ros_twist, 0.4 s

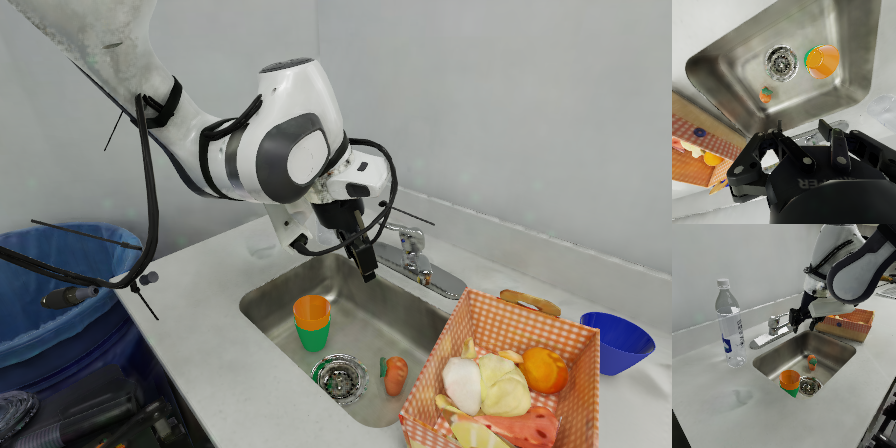R 564 -5 251, 30 -7 -95, 40 92 6, 66. Camera 193 -345 614, 60 64 -49, 72 -69 -3

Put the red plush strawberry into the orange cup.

twist: {linear: {x: -0.025, y: -0.032, z: -0.060}, angular: {x: 0.11, y: 0.00, z: -0.67}}
gripper: {position: 0.066}
